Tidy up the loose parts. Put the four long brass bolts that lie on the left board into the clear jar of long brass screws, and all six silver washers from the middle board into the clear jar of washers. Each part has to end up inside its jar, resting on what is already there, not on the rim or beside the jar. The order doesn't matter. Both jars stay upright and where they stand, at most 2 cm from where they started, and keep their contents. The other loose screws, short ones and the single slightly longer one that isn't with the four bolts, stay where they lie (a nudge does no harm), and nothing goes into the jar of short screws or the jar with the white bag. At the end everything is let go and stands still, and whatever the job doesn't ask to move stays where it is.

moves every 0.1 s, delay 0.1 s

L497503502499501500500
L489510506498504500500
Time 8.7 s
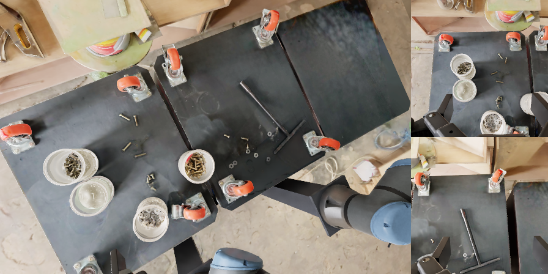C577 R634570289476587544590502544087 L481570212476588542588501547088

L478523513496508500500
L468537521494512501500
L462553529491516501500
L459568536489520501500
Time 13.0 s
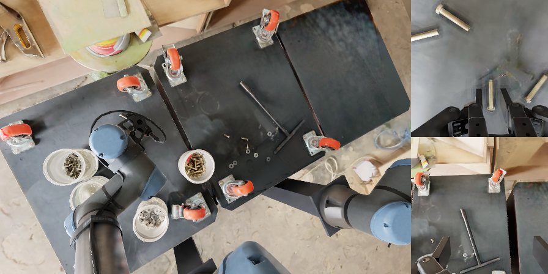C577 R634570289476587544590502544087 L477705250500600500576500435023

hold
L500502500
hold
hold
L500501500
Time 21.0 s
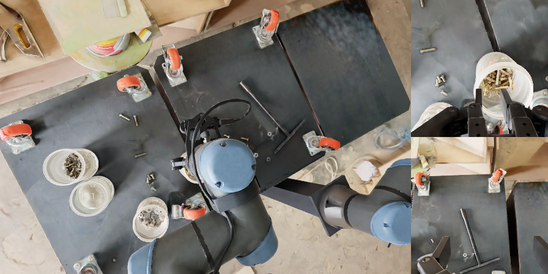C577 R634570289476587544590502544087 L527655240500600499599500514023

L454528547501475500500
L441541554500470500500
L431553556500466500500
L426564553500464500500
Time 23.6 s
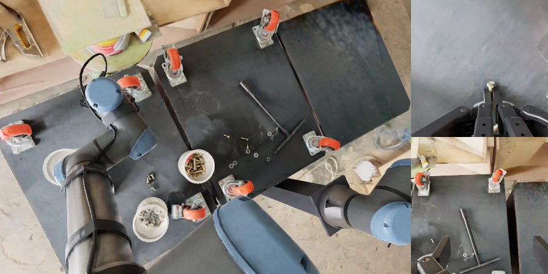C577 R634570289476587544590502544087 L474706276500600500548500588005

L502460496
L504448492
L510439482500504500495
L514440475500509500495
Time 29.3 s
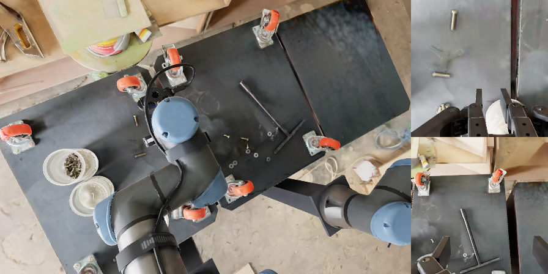C577 R634570289476587544590502544087 L507672260500600500591500541023

L445572535500511500500
L453567526500509500500
L464555517500507500500
L477536509500504500500
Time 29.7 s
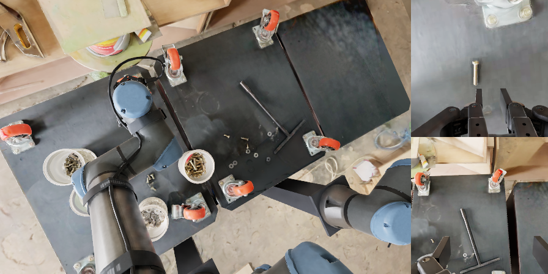C577 R634570289476587544590502544087 L488697271500600500596500528023

L490517504
L497504501
hold
hold
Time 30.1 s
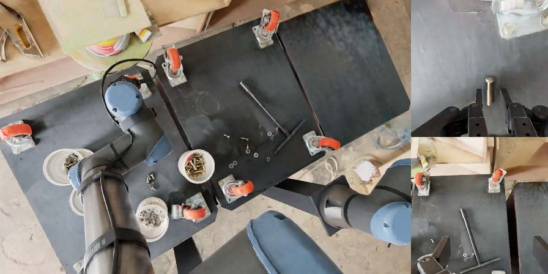C577 R634570289476587544590502544087 L484703273500600500597500526023

hold
L499503500
L499506499
L499508499
L499507499
L500506499
L500505499
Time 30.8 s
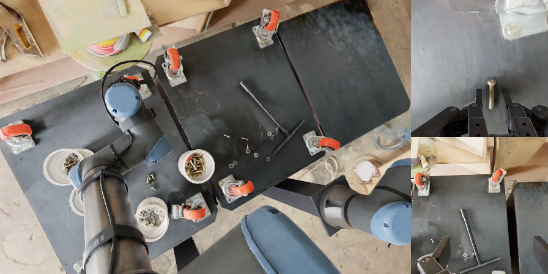C577 R634570289476587544590502544087 L484705273500600500597500526023

L501504500500500499477
L500502500500500499477
L500501500500500500479
L500500500500500500495
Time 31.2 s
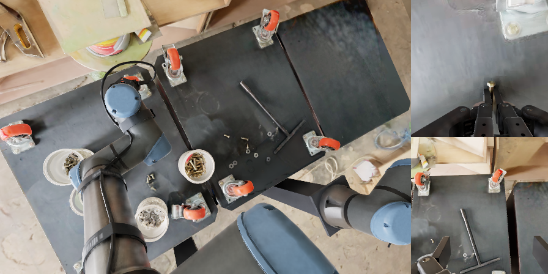C577 R634570289476587544590502544087 L484706273500600500597500526005

L500490500
L501481499
L504461496
L509449493
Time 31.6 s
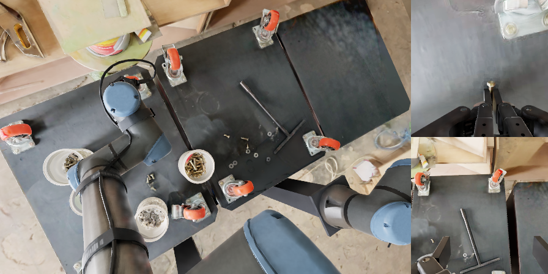C577 R634570289476587544590502544087 L484702273501600500597499526005

L519441486500493500496
L526443481500485500496
L534448474500480500496
L537451471500480501496
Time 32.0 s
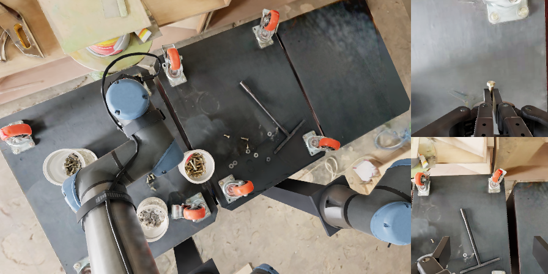C577 R634570289476587544590502544087 L491683267501600500593499537005

L542457468500480501496
L543460467500479500496
L545462466500479500496
L544461466500479500496
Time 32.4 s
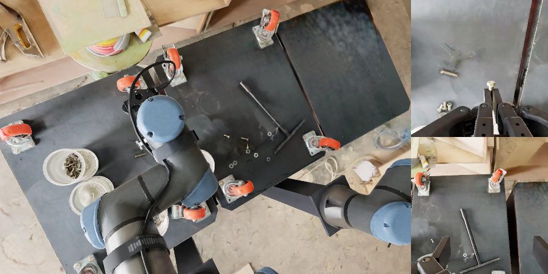C577 R634570289476587544590502544087 L506667256500600500580500559005

L529475478500487500496
L511489491500495500496
hold
hold
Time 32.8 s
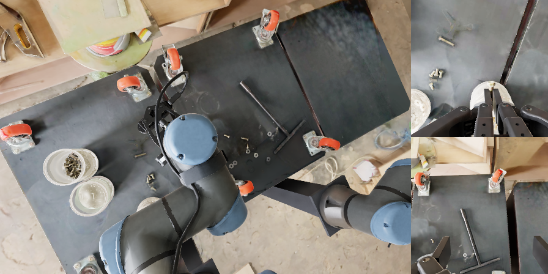C577 R634570289476587544590502544087 L515659249500600500571500570005

L513503492500498500496
L541511472500495500496
L564519452500492500496
L558518453500492500496
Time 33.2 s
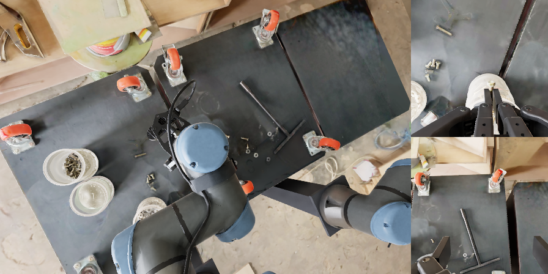C577 R634570289476587544590502544087 L524661243500600499568500573005

L530509474500495500496
L508502492
hold
hold
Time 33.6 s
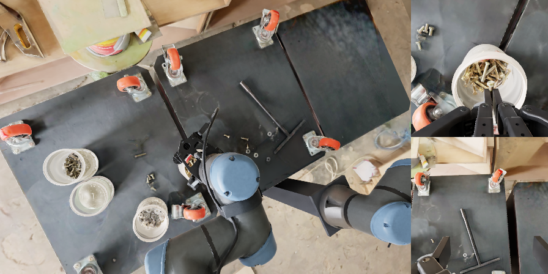C577 R634570289476587544590502544087 L535665234500600499564500577004

hold
L500506500
L500512500
L500517499
L500517498
L500517498
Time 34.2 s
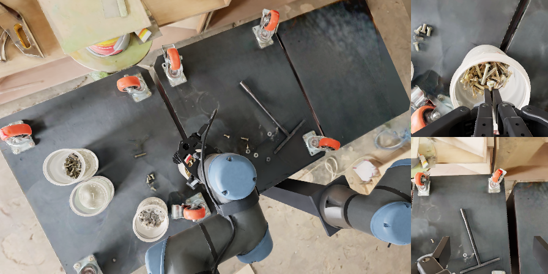C577 R634570289476587544590502544087 L535669234500600500564500577004

L500513499
L500513500
L500513500
L500517500
